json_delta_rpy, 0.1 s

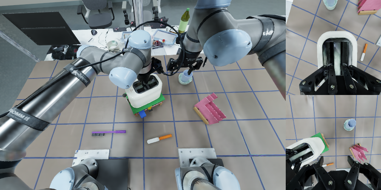R 498 -215 373, -1 -1 -100, -1 -100 1, 88. L 479 -21 287, 0 0 -100, -90 -43 0, 21. Camera 181 -34 810, 42 3 -91, -2 -100 -5

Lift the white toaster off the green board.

{"left": {"position": {"x": 0.4, "y": 0.9, "z": 3.9}, "grip": 0.00}}
